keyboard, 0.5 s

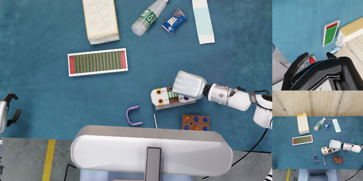R 168 993 182, -13 95 -29, -94 -3 33, 14, tips -20 105 107, -41 118 136, -43 79 92, -54 79 74, -68 84 61. L -414 930 127, 62 67 40, -7 -46 88, 35, tips 32 92 121, 54 124 136, 49 78 87, 63 78 74, 72 83 55. Camera 1117, 0 98 19, 100 0 0

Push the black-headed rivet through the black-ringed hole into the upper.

R> f10 x14 L> z4
